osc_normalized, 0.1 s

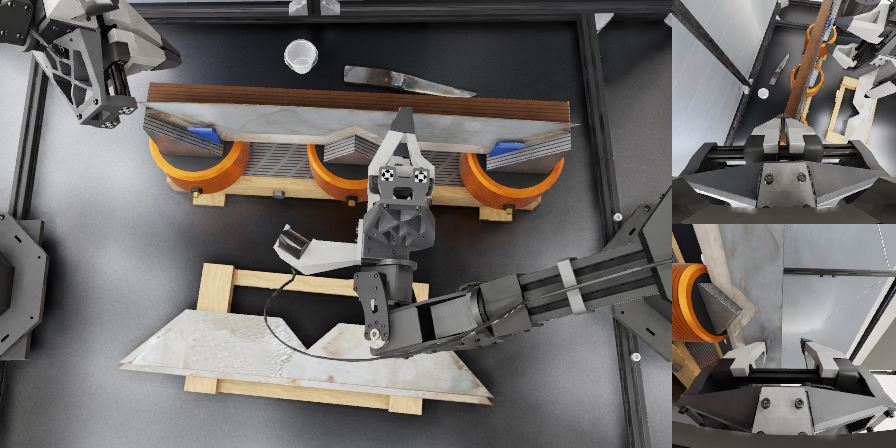R 129 -86 225, 100 -8 2, -1 4 100, 55. L 196 149 264, 23 -62 -75, -96 -27 -8, 0. Camera -129 -23 805, 26 1 -97, -1 -100 -1

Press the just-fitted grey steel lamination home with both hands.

[0.006, -0.086, 0.048, 0.000, 0.045, -0.002, -0.69, -0.022, 0.000, -0.011, 0.000, 0.000, 0.000, 1.00]
